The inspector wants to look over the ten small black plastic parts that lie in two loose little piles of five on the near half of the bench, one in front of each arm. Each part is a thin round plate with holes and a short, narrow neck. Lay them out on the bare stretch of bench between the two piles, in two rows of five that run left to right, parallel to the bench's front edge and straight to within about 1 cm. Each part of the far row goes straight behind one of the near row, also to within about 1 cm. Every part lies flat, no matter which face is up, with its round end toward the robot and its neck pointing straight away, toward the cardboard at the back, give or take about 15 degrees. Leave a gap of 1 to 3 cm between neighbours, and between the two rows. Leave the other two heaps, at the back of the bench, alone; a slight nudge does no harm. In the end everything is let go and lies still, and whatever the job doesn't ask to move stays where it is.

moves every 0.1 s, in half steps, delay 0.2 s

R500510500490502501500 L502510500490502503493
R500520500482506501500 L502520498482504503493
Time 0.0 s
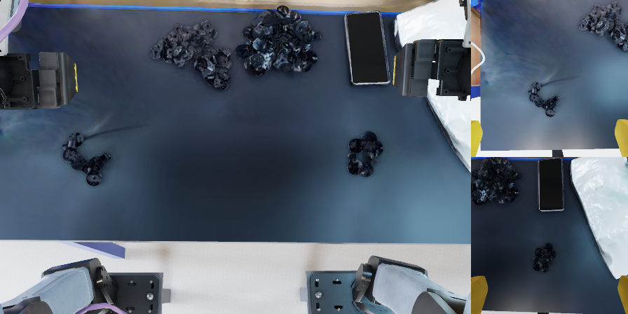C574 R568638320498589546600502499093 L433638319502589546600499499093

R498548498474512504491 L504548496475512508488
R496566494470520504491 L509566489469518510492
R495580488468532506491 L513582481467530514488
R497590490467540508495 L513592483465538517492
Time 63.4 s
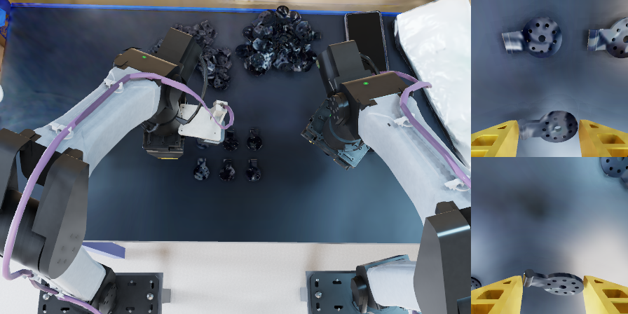C574 R537699312496600507572507431040 L470705321500600500497500400039

R428522477494568500490 L509528511
R432528473492568501490 L507524508
R448542480492568499490 L504524506
R465552489494568496490 L504526506
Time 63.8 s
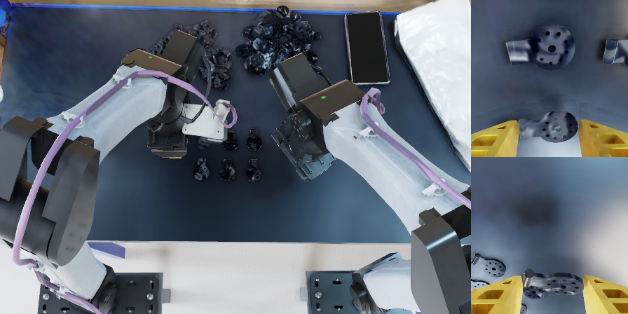C574 R523700307496600504550506414040 L470707322500600501498500400039

R486564499493552492490 L502524504
R498574502491532491490 L500518500
R506562500493518490490 L498510496
R510546497495510492490 L498504496
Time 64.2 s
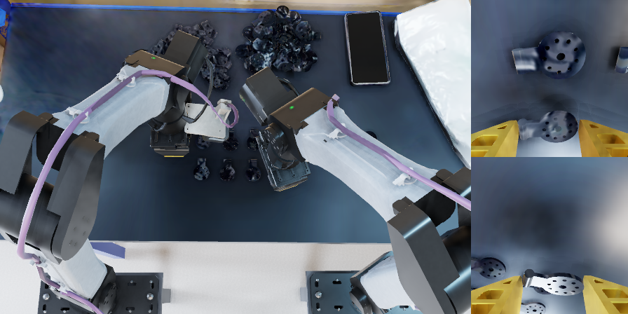C574 R517705306497600501527502404040 L471710324500600501498501400039

R510530495500504494490 L500502496
R512526495498502494490
R514526493497500492490 L500500498498500500514
R513526491497500492490 L500500498498500500512
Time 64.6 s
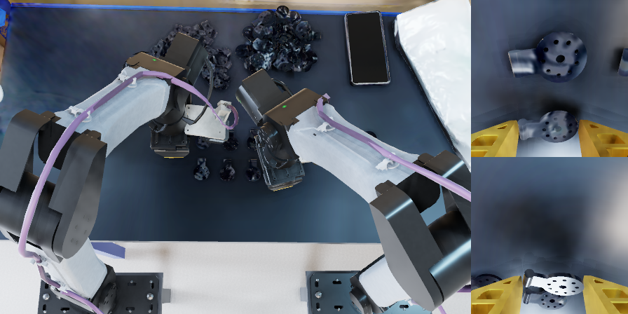C574 R517708307497600501523502403040 L471710323500600501498501400039

R513522491497500492490 L498478498502500498509
R510514495 L498458498506500498500
R506506502 L492450499506500496500
R504502504 L484444499508500495500
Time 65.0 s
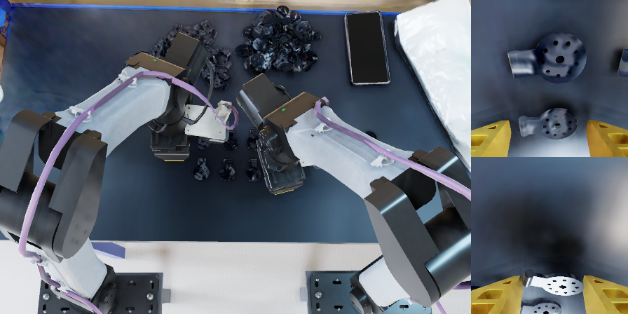C574 R518711305499600499523499403040 L471710323500600502498502400051

R504502502 L462448499506502498500
L440456498504504498500
R502500500500500500514 L417464492502508500500
R502500498500500500512 L409470485500512502500
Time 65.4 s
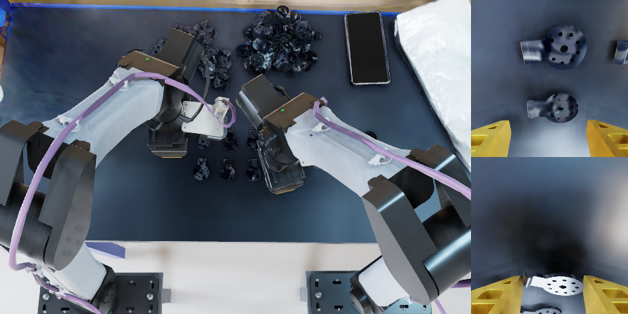C574 R518711306500600500523500403041 L466705325501600505500505400051

R500478498502500502509 L412470478500516502500
R500458500504500506500 L412470476502518502500
R521448516506502506500 L414472470502520502500
R542442531508502505500 L413472466500520502500
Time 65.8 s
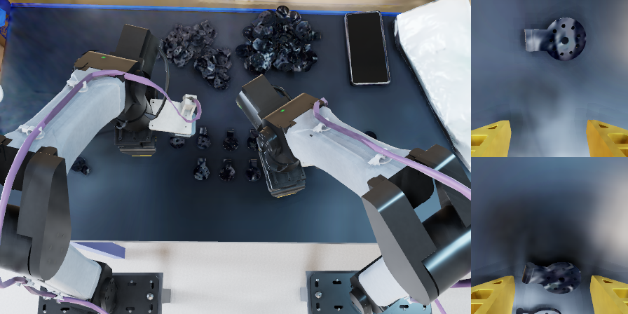C574 R519710306500600500523501403052 L452704323501600506498506400051

R561450542506504504513 L417474464500520502500
R572458547504504502513 L419476460500520502500
R575464545504504502507 L420478452500520502500
R577464540506504502500 L424476447500520502500
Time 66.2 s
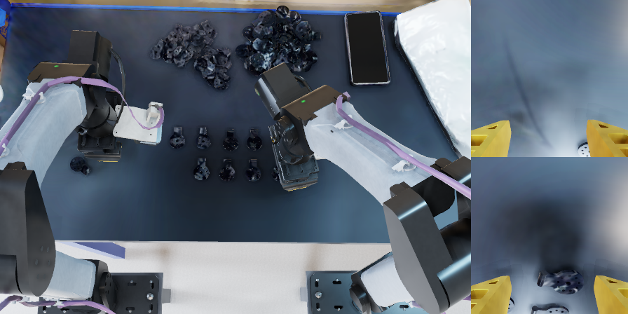C574 R526707310499600502517502402064 L440703320500600506495506400051

R579466536506504502500 L436476451500520502500
R579464534506502502500 L448478454498520502500
R581464532508502501500 L467466460500518502500
R580464528508502501500 L479454465502514502500
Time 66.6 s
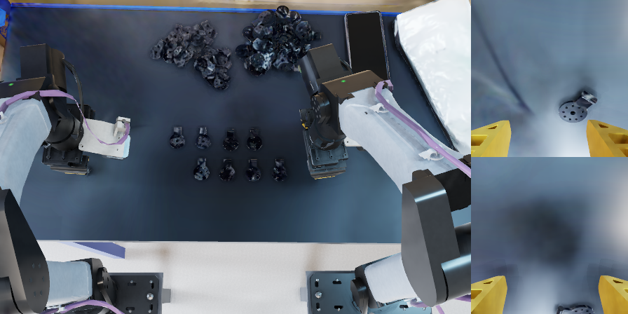C574 R541706316500600503509503400064 L428701314498600507490507401051

R556466520506498502500 L490456473502512502500
R549466516506496500500 L496468478500508500500
R545466515506496500500 L497478482498506500500
R551468512506498500500 L497480486
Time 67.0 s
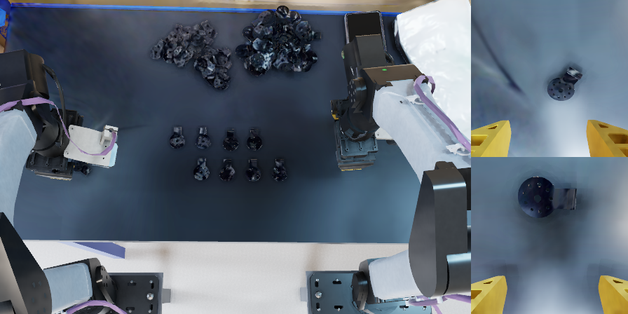C574 R549705318500600503506503400064 L426698312498600509487509401051

R541470511506498500500 L497480488
R531464512508496499500 L497480490
R525460510508494499500 L495482492
R525456510510496499500 L496484498
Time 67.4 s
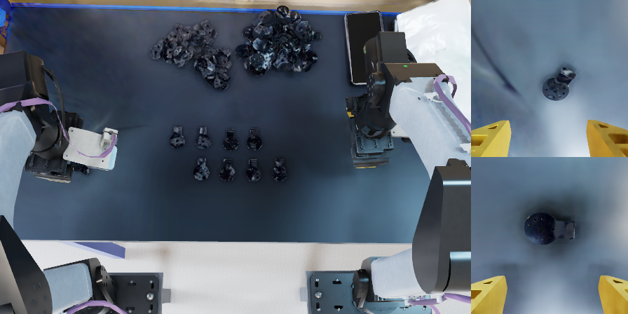C574 R555704319500600503505503400064 L426697311498600507486507401051

R525456510510496499500 L498490502
R523456510510496499500 L500494504
R523458510510498499500
R523458508510498499500
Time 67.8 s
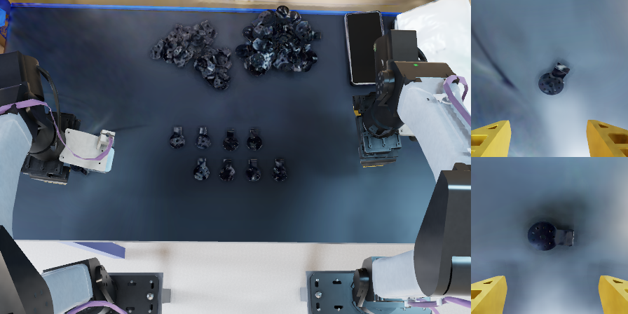C574 R558702319501600504505504400064 L426695310498600508485507401051

R519460509508498499500
R515464509508496499500
R511466509508496499500
R509470507508498499500
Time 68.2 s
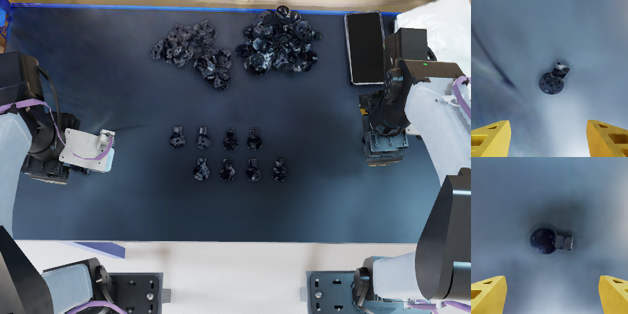C574 R560701319501600505505505400064 L426695310498600508485507401051

R509470507508498499500
R509470507508498499500
R509474507506498500500
R504484506
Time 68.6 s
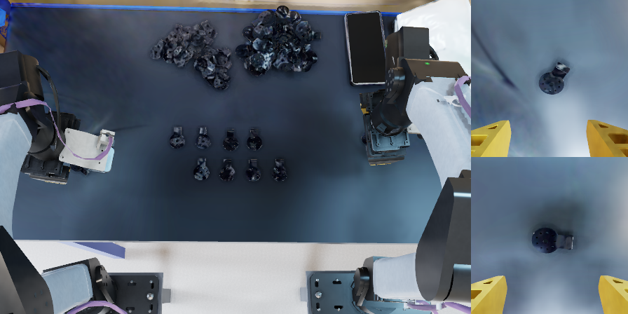C574 R560699319501600507506507400064 L426695310498600508485507401051

R502496502
hold
hold
hold
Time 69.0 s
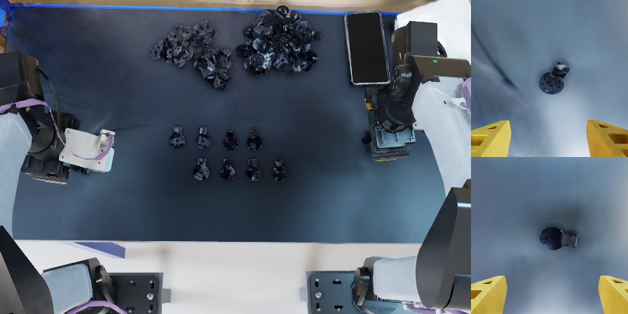C574 R561697320501600508507508401064 L426695310498600508485508401051

hold
R506530500496502502500 L500530502496500498500
R510560499490504503500 L500560502492502497500
R508584499486504503500 L500584502488502497500
R502600496484500503500 L502602496484502495500
